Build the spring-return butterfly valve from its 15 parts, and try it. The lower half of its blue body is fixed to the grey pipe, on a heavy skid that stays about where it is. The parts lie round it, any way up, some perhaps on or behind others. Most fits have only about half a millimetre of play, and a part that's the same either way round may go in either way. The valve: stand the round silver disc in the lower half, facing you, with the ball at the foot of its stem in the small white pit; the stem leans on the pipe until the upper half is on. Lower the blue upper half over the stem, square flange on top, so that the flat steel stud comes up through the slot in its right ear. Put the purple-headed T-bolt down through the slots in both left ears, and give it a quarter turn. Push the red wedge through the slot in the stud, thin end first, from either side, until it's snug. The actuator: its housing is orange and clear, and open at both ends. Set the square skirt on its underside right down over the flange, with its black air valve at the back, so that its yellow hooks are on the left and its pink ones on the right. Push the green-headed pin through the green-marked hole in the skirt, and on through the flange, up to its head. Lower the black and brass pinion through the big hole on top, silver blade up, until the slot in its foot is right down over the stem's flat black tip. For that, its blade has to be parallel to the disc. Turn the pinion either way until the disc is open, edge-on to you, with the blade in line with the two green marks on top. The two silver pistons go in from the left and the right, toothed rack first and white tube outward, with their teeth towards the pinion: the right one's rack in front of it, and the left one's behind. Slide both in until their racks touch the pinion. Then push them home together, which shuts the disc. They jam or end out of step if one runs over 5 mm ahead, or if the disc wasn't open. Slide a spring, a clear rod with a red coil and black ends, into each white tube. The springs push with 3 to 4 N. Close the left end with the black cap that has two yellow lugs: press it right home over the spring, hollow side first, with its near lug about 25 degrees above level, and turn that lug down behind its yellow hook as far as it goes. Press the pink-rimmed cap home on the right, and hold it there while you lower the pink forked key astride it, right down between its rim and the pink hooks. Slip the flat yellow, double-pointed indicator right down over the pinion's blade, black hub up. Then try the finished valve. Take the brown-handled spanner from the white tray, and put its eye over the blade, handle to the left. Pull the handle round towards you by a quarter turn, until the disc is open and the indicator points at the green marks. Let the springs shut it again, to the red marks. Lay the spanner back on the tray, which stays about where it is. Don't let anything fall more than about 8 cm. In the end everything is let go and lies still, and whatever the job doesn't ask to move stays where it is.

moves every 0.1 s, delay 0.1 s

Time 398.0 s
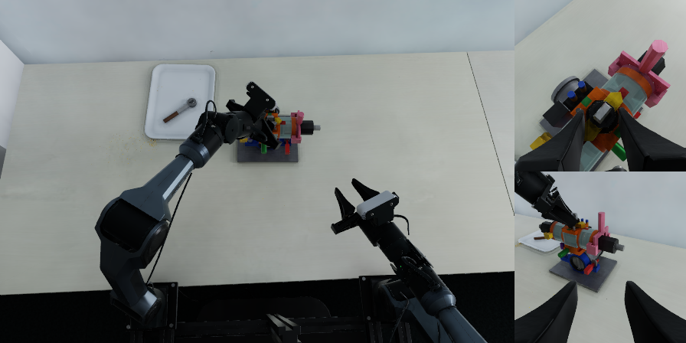C570 R553696315456525586589501546041 L510702359550573548571498429036

L491473491
L497480498
L499485500
L499485500
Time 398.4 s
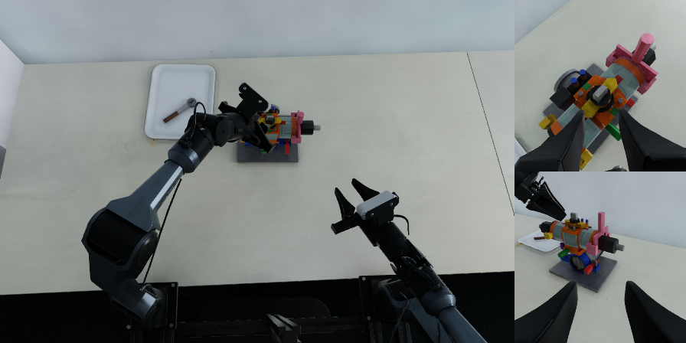C570 R553696315456525586589501546041 L507698355550573547570498429036

L499484500
L499486500
L500489501
L500493502
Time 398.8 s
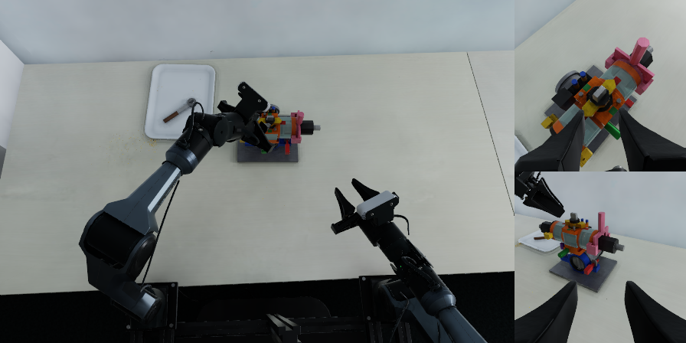C570 R553696315456525586589501546041 L507696355550572548570498429036

L500496502
L500497501
L500498501
hold
